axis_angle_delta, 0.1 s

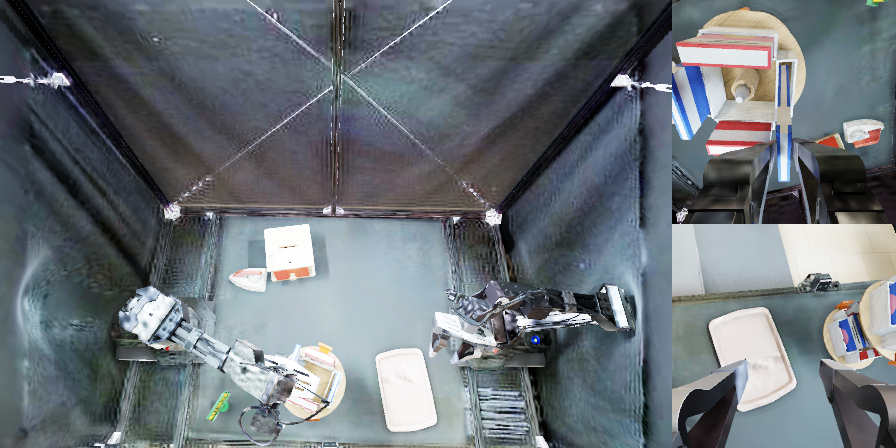R -103 -261 318, -48 38 -79, 23 93 30, 51. L -125 95 313, 26 -5 -97, 31 95 4, 10. Camera -224 9 1256, 44 -1 -90, 1 -100 2

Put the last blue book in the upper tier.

right position: 0.0 0.0 0.0; rotation: -0.07 -0.07 1.00 0.1; gripper: 5.2
left position: -0.5 0.4 -0.3; rotation: -0.41 -0.90 -0.14 3.2; gripper: 0.0
